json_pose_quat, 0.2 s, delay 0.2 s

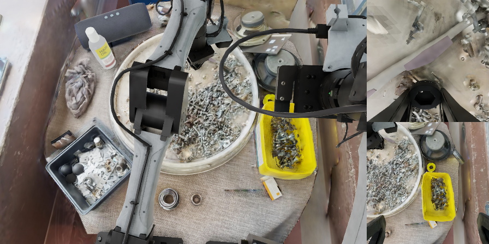R 271 -170 317, 47 0 -88, 1 -100 1, 98. L 499 31 35, 1 0 -100, -86 -50 -1, 33. Camera 58 1 718, 35 6 -93, 8 -100 -4
{"right": {"position": [0.271, -0.170, 0.317], "rotation": [0.002, 0.970, 0.005, 0.243], "gripper": 0.098}, "left": {"position": [0.499, 0.031, 0.035], "rotation": [0.005, -0.867, 0.498, -0.005], "gripper": 0.033}}

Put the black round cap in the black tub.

{"right": {"rotation": [0.002, 0.970, 0.006, 0.243]}, "left": {"position": [0.486, 0.040, 0.092], "rotation": [0.011, -0.867, 0.497, -0.024], "gripper": 0.022}}
